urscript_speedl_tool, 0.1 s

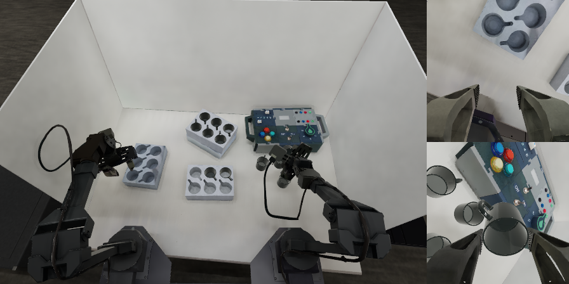R 300 853 464, 6 68 73, 49 -66 57, 50. L -349 788 365, 1 100 1, 92 -1 39, 46. Camera 1030, -2 85 53, 100 2 0

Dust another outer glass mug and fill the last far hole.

speedl(in_tool([0.116, 0.270, 0.017, -1.54, 0.59, -0.52]), a=5) # right
rq_move(119) # right
speedl(in_tool([0.000, 0.000, 0.000, 0.00, 0.00, 0.00]), a=5) # left
rq_move(81) # left
